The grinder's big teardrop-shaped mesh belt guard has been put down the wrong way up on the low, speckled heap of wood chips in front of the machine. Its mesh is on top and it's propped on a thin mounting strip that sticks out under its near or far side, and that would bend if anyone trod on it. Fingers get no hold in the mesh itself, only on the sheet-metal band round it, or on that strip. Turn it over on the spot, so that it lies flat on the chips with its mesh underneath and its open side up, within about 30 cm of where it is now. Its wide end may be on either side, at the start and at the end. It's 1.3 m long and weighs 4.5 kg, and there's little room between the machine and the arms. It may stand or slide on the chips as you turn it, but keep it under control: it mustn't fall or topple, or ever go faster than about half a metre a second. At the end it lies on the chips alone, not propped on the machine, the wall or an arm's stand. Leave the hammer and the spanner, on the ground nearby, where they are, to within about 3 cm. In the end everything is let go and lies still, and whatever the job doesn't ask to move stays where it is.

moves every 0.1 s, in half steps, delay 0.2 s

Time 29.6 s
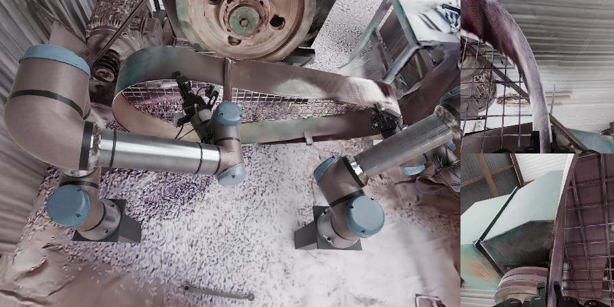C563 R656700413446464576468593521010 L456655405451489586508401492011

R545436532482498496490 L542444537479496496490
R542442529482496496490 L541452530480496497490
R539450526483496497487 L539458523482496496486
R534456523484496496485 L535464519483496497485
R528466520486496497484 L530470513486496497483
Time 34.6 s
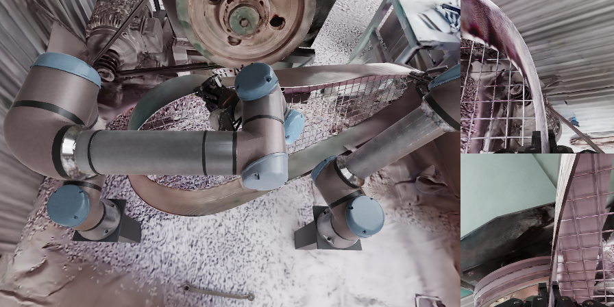C563 R673668423420511558486592464007 L478635369430536562487409539008

R499484501490494493493 L510508459494496494492
R497486500493494493493 L507510462494496494492
R497488500493494493494 L506510466494496494492
R497490500494496494494 L506512469494498494492
R497490500494496494494 L503510472494498494492
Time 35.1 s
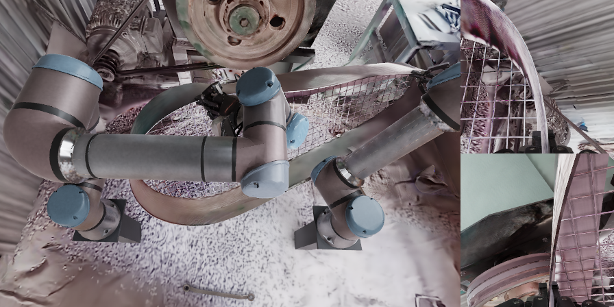C563 R673666422418516555490591459006 L480637363429540558483410541008

R496490501494496494494 L502510476496498496493
R497492503496496496494 L500510477496498496493
R497492503496498496495 L500508480
R499494504 L499508484
R499496504497500497495 L499508487497500497493
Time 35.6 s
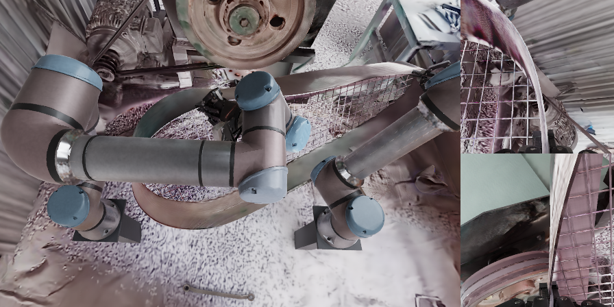C563 R673665421417520552494589455005 L480639359429543556480412543007

R499496504 L496508490
R499496504497500497495 L497508491
R500498503 L496508493497500497493
L497506494
R501500501499500496495 L499506496
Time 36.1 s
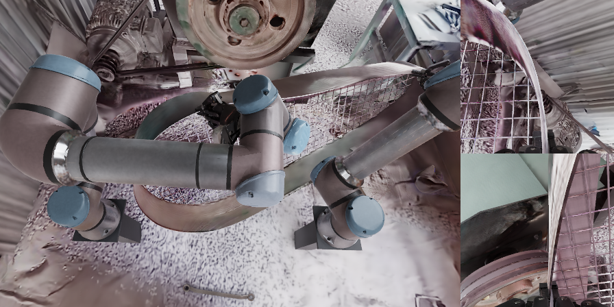C563 R672665421417522551495588454005 L480641357429545555479413544007

R500500500 L499504496
R499500499 L501504496
R494502497 L501504496499500499493
R493502496499498499495 L501504496
R493502496 L503504497
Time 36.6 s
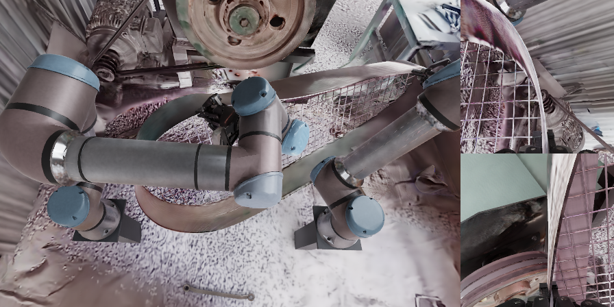C563 R672664422417524551497588453005 L480643356430546554478414545007

R493502496 L503504497
R493502496 L501504499499500499493
R494502497497498500495 L500504497
R494502497 L500504497
R496502496 L499504496497502497493
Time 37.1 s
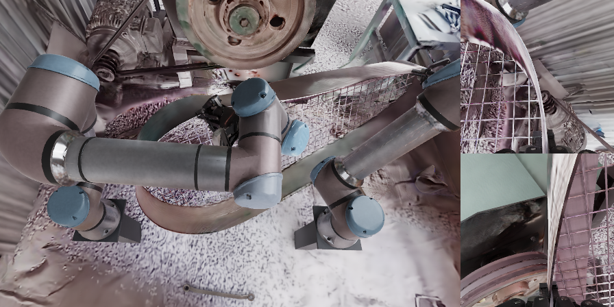C563 R672664421417525551498588453005 L480644355430547553477414545007

R496502496
R497502497
hold
L499498499
hold
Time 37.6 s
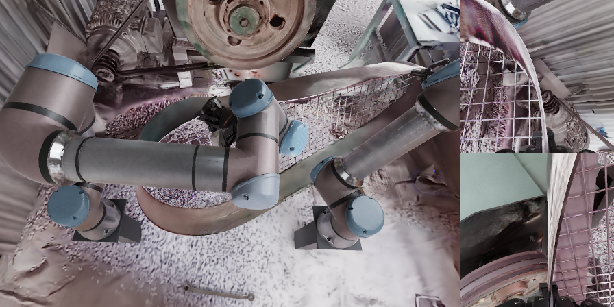C563 R672664421417526550499588452005 L480645355430548553476415546007

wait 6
L500496503
R497502497496500499495 L494506508
R496504496494502497495 L489514514499502496493
R496504496493502496495 L483522520497502494493
R494504497494502494495 L481522521497502494493
R494502497494504494495 L480520525496504493493
R496502496493504493495 L481518532494504494493
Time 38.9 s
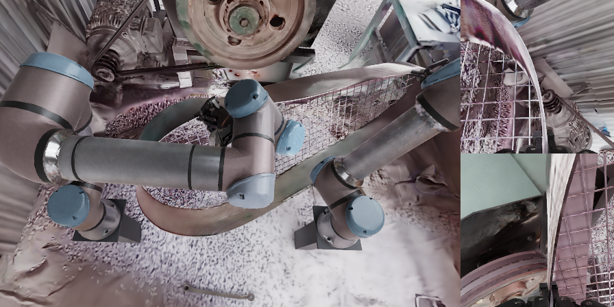C563 R671665421418528549499587450005 L479646356431550553475416547007

R494500494492506494495 L481516538494506494493
R494500494492506494495 L483512537494506494493
R494500494493506496495 L485510539494506494493
R494498494493506496495 L484508541494506494493
R494498494493506496495 L484508544494506494493
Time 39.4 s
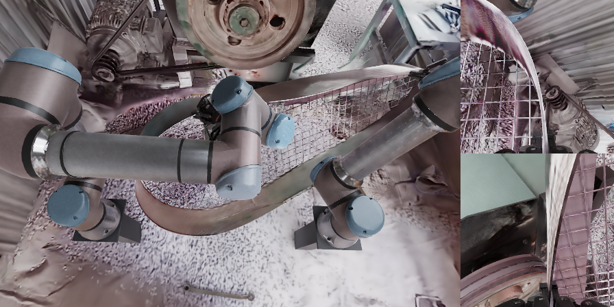C563 R670665420420532550501585447005 L476650360434554553473418550007

R494498494493506496495 L484506541494506494493
R496498496492506497495 L483506542494506494493
R496498496492506497495 L483506542494506494493
R497498494492506497495 L483504545494506494493
R497498494492506497495 L484504541496506496493
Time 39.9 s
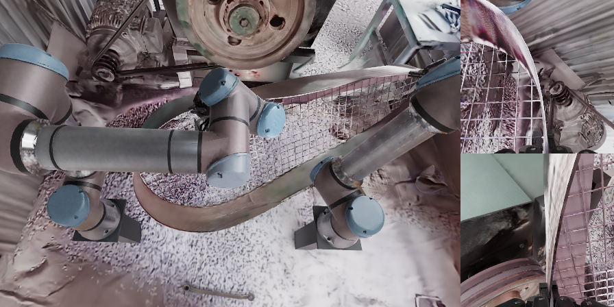C563 R669665420422536551501583444005 L473651366437557552472420554007

R496500496493506496495 L483504542496506496493
R496500496493506496495 L483504542494506497493
R496500496493506496495 L481504544494508497493
R497500497493506496495 L483504542494506497493
R496500499492506497495 L483504542494506497493
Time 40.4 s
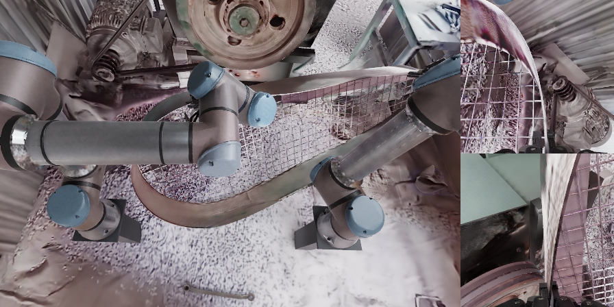C563 R669665419424539552501580440005 L471653372440560552472423557007

R494500497492506497495 L484506544493506496493
R492502497492506497495 L484506544493506496493
R492502497493506499495 L487506541493506496493
R489502497494506497495 L488508542494506497493
R489504497494506497495 L488508542494506497493
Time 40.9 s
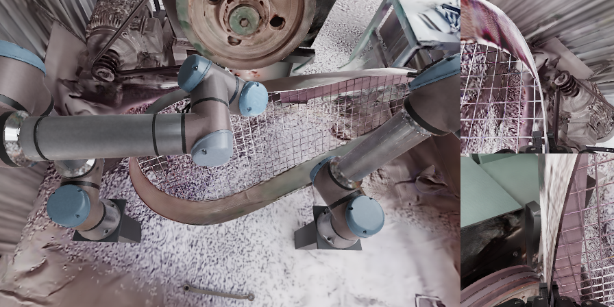C563 R668665418426543552500577437005 L468654378442563552472425561007

R487504498492506497495 L487510544494506497493
R487504498492506497495 L488510542496506496493
R487506498492506497495 L487510541494506494493
R487508498492506497495 L487512541494506494493
R487510498492506497495 L485514542493508496493
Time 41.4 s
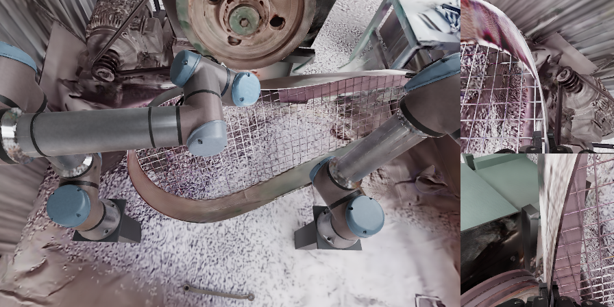C563 R666665418428546553499575434006 L466656384444566551473428564007

R490510498493504499495 L485512539493506496493
R489510500493504499494 L485514539493506496493
R489512500493504499494 L483514539493506496493
R489512500493506499494 L483516539493506496493
R489512500493506499494 L484516538494506497493
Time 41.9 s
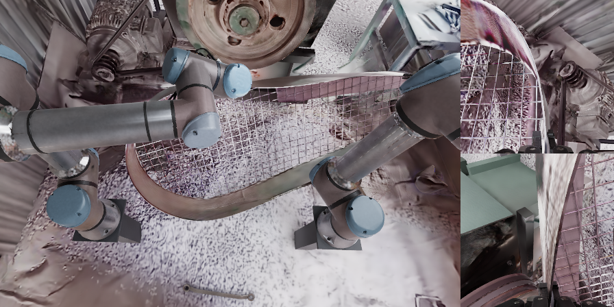C563 R665667418430549553498572431006 L463659390447569549474431568008

R489512500492506497494 L484516538494506497493
R489514500492506497494 L484518538493506499493
R489514500492506497494 L485520539493506499493
R489514500493504499494 L488518537493506499493
R489516500493504499494 L488520537492506497493
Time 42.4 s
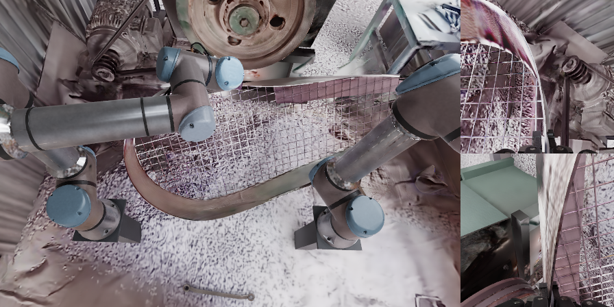C563 R663668418432552552497569428006 L461662395449572548474434571007

R489516500493504499494 L488522537492506497493
R486518500492504497494 L488524537492506497493
R487516501492504497494 L488524534493504499493
R487518501492506497495 L488526534493504499493
R486518500493506499495 L487526535493504499493
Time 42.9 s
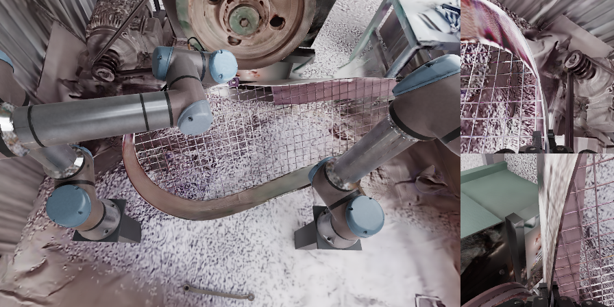C563 R661671418434554551496566425006 L458665401452574546476438575007

R486520500493506499495 L487528535493504499493
R486518500493504499495 L487526532493504499493
R487518501493504499495 L488526531494504497493
R489518500493504499495 L488524528494504497493
R490516501493504499495 L490522527494504497493
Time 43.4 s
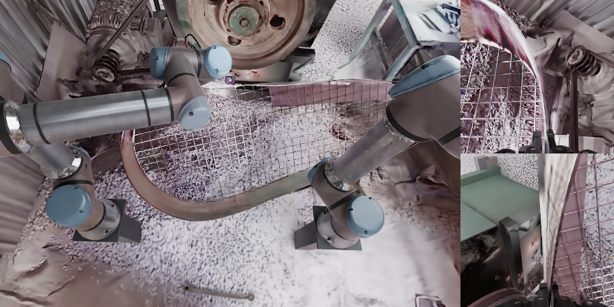C563 R659674417436557551495563423005 L456669406453576544477441577007

R490516501496504499495 L490520524494504497493
R493514501496502499495 L491518523496504499493
R493512501 L494516520
R496510501496502499495 L497514517497502500493
R496508501 L498512516497502500493
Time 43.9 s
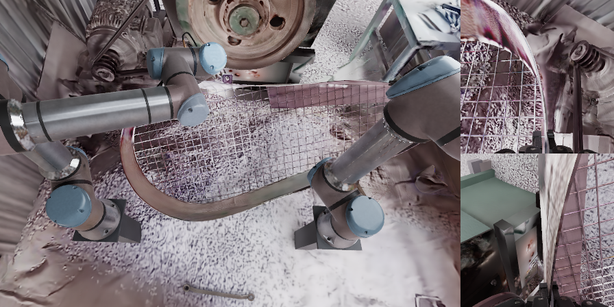C563 R658676417437559550494561421005 L454673409455578543478444580007

R496508501 L500512514
R496508501 L500510514497502500493
R494508500499502499495 L498510513
R494508500 L500510511497502500493
R494506500 L498508510
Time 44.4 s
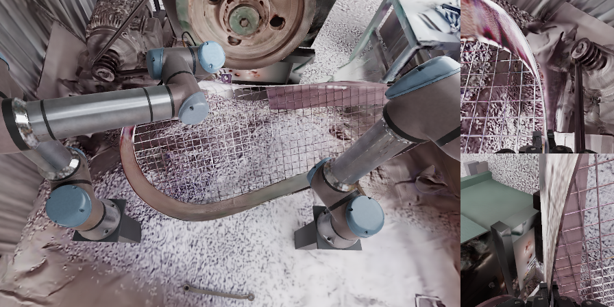C563 R657677418438561549494559420005 L454675411455579542478445581007

R496506501497502500495 L498508510
R496504501 L498506510
R497504503 L500506508499502499493
R499504501 L500506508
R499504501 L499506507
